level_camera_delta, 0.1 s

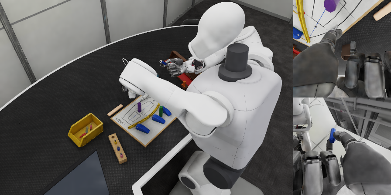R 105 834 1060, -58 -61 -54, 70 -71 4, 12, tips -48 -86 192, -46 -105 192, -28 -79 95, -8 -80 88, 11 -87 81. L -78 1015 984, 1 100 -1, -72 2 69, 33, tips -50 78 191, -49 121 192, -26 85 90, -5 87 85, 13 92 75. Camera 1111, 0 73 69, 100 0 0

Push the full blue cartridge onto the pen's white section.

R500500500500500500488i500500500 L542513533498499498503t500500500i500499500
